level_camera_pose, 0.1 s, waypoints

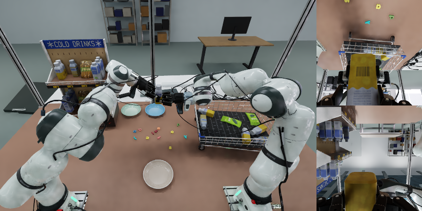R -8 589 837, -100 -1 -3, 3 -1 -100, 46. L 1 558 832, 79 61 1, -1 -1 100, 62. Camera 996, 0 61 79, 100 0 0
R498647459400499497503499400046 L500639458579561501499499600062

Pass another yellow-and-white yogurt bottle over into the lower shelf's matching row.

R498647459400500497503500400006 L501639459580560502498500600006
